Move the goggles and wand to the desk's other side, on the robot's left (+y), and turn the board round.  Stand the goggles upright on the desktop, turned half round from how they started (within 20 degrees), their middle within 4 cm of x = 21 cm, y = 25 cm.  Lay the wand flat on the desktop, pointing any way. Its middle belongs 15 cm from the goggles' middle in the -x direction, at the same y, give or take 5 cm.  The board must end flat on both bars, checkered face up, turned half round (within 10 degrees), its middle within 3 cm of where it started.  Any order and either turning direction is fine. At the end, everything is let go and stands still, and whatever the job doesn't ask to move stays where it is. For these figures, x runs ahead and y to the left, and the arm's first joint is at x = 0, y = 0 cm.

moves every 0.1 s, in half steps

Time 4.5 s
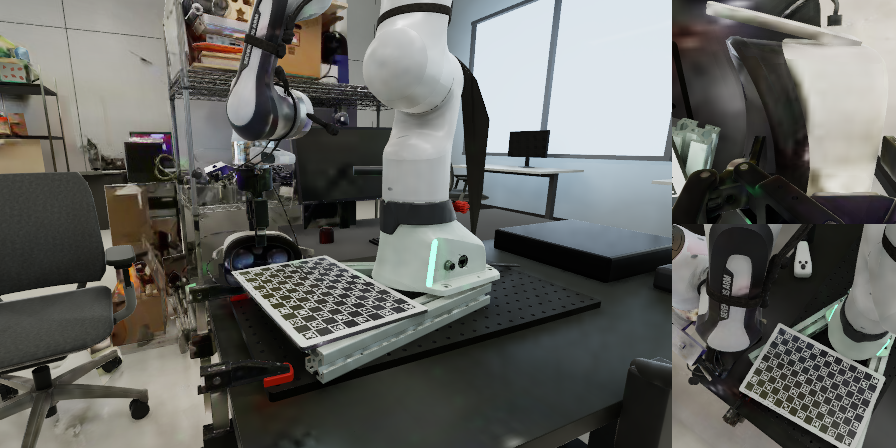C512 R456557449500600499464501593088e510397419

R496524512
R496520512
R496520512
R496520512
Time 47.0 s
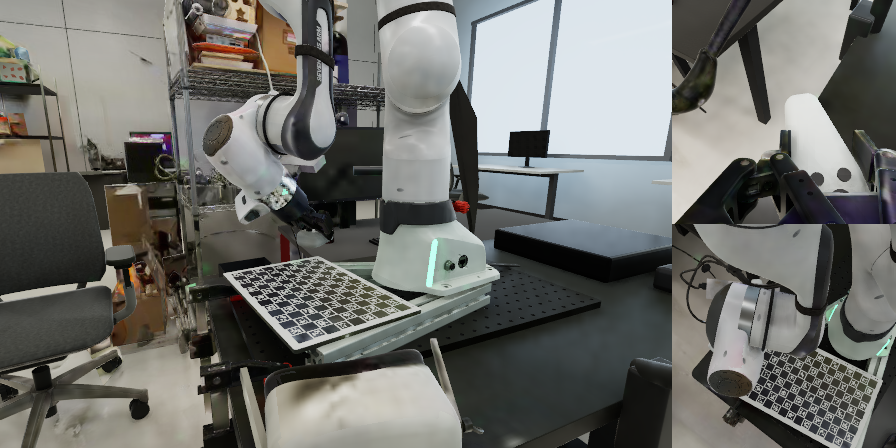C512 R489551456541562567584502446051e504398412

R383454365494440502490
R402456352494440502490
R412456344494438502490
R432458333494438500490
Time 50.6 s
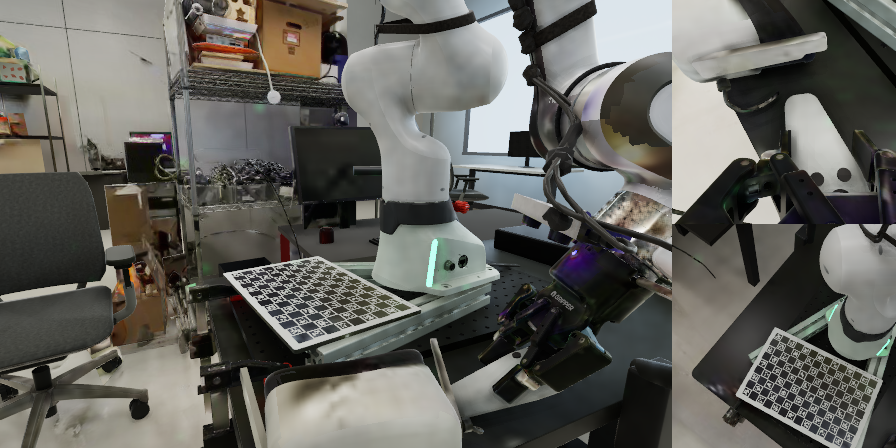C512 R542564339439579507510500599050e528408359

R516536499
R517528500501502502471
R516522503500502500472
R516520505500502500473
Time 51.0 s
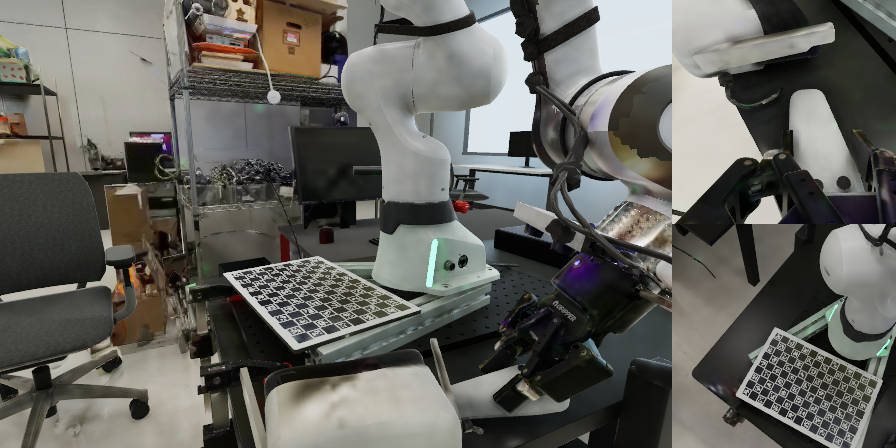C512 R542565338438579507510500599048e527410356

R516518505500502500473
R516518505
R516518505
R516518505
R516518505
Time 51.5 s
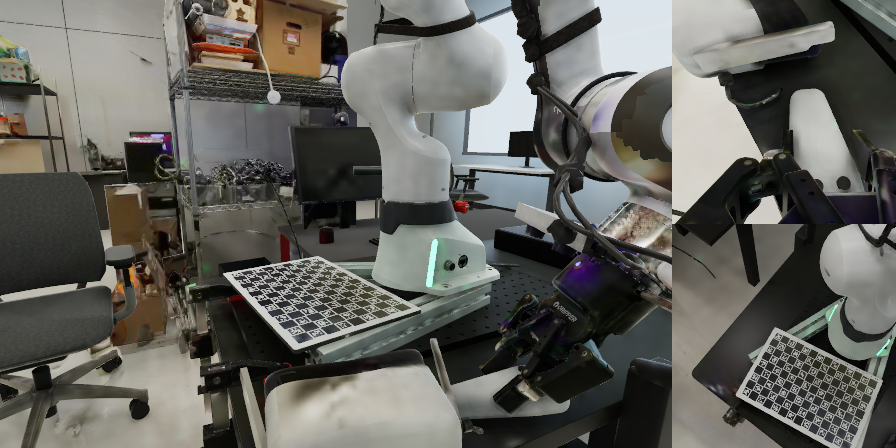C512 R542566338438578506510500599048e528410355

R516518505
R515516506
R511512507
R509508507
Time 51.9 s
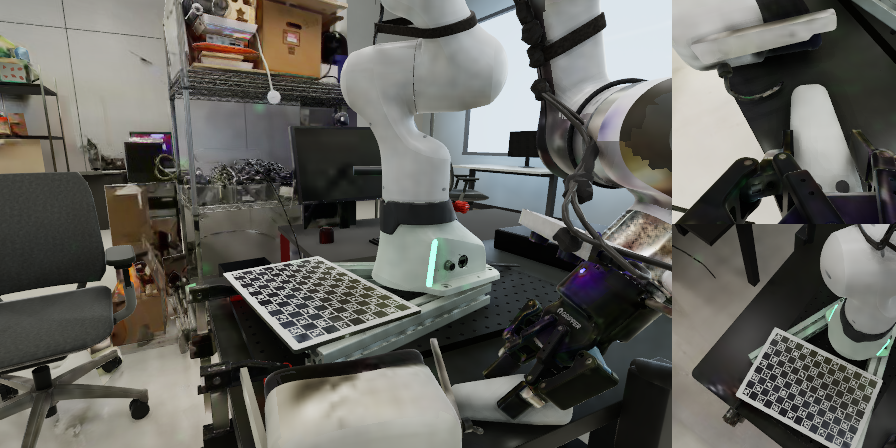C512 R543567338438578506511500599047e528412353

R507504508
R507504508
R507504508
R504504505501502497523
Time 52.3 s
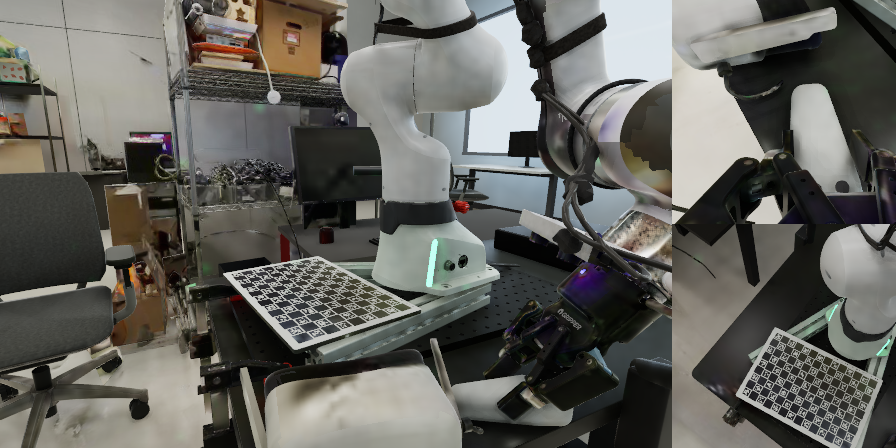C512 R543567338438578507511500599047e528412353

R503504503501502497523
R503504503501502497523
R503502501499500498515
R502498499499500498505
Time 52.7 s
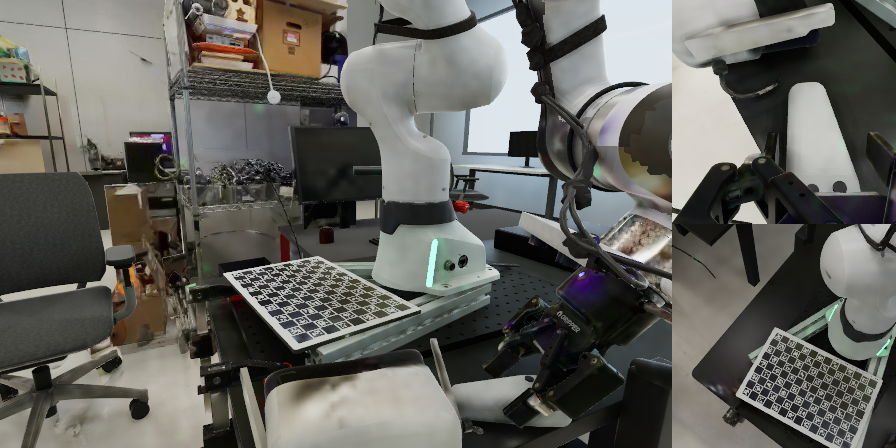C512 R543568339438578508511499599070e528413352

R501496497
R508480497
R511464496
R524434496
R530406496
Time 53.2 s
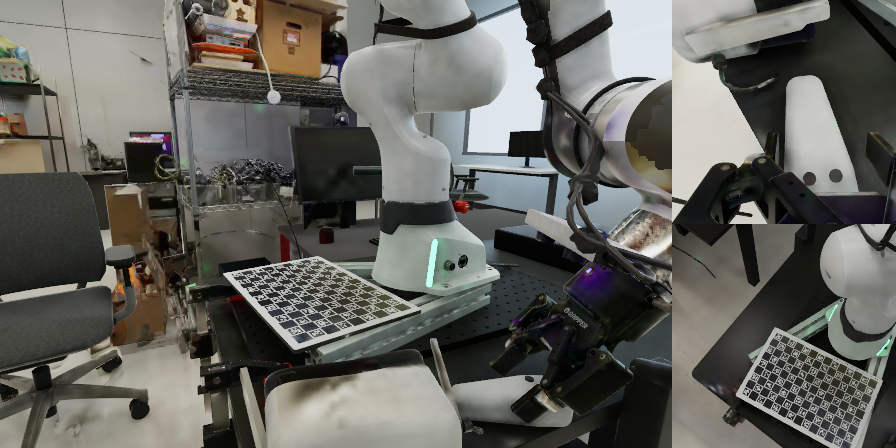C512 R546566339439579509513499599070e529411355

R533380493498498501518
R530364490497496503518
R518370492498494505515
R509384495498492507505
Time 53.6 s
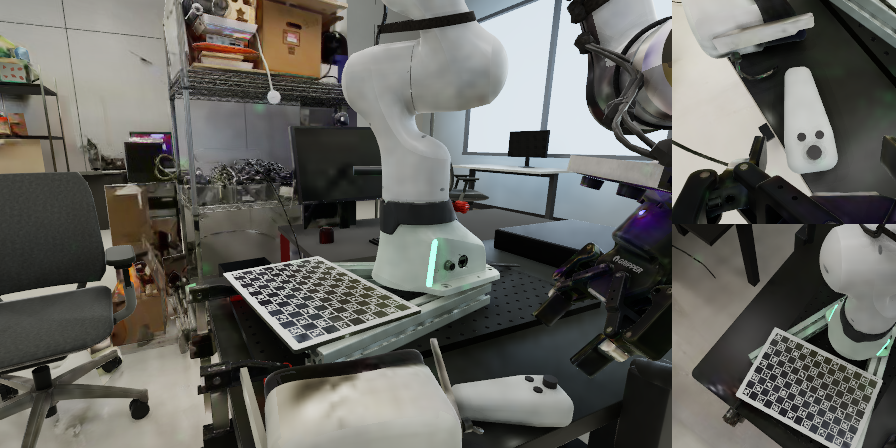C512 R556551337442581509514499599088e534402368

R489418499498492507500
R478448503498494507500
R470472506500496506500
R474486509
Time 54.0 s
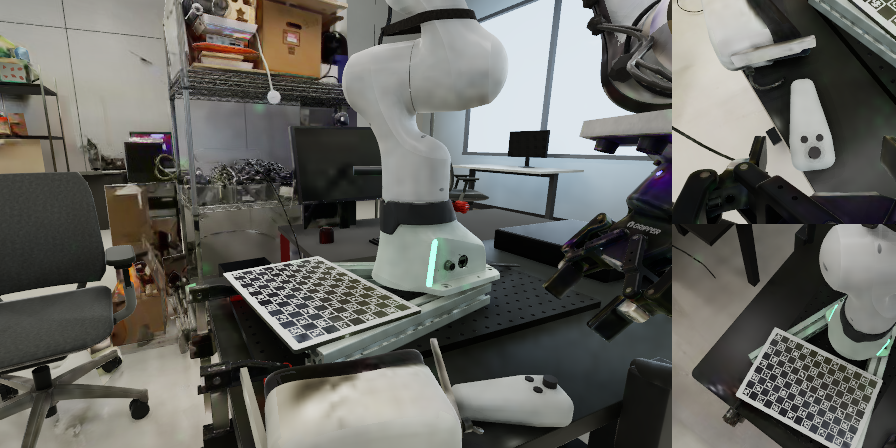C512 R556544336439579506512501599088e540397380

R480492509
R484494510
R486494509
R488494508
R488494508
R488494508
R488494508
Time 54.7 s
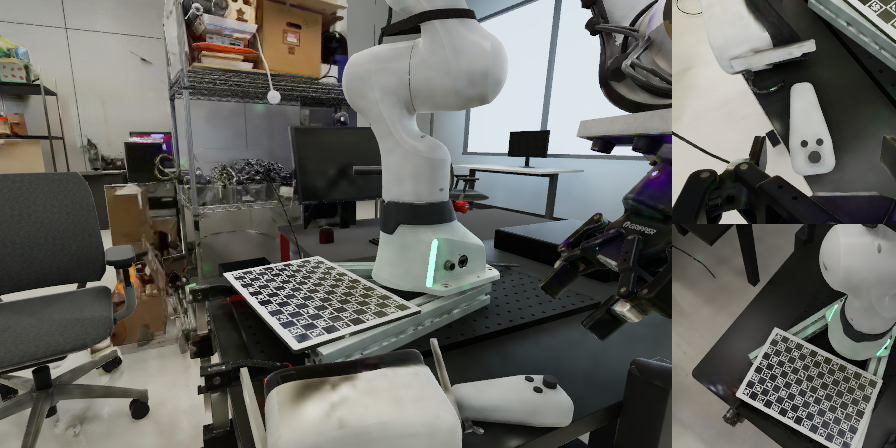C512 R555544336439579507512501599088e540397381

R488494508
R489492506
R492494503
R496494499
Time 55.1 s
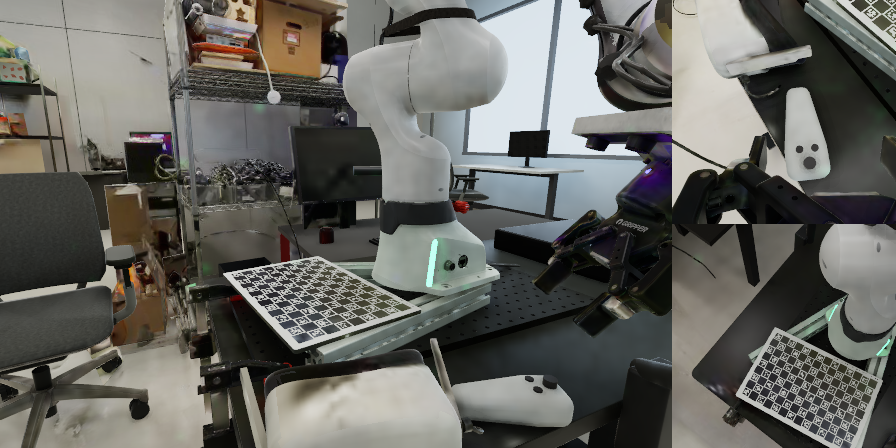C512 R554543337439578508512499599088e540396383

hold
hold
hold
hold
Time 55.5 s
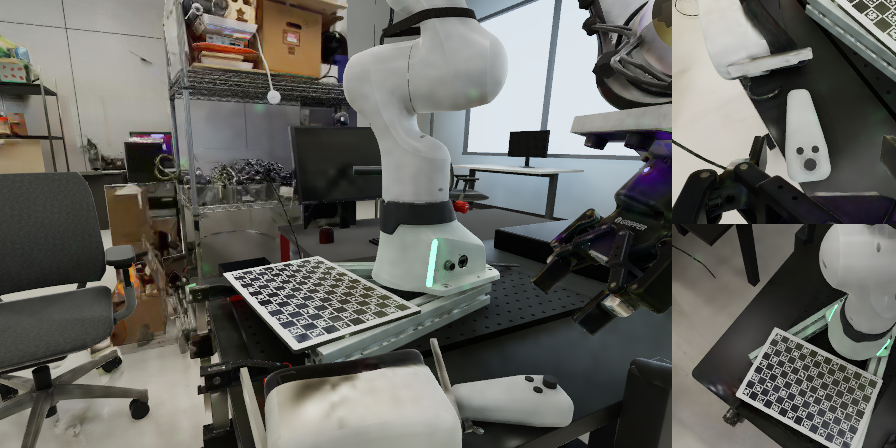C512 R554543337438578507511499599088e541396384

done
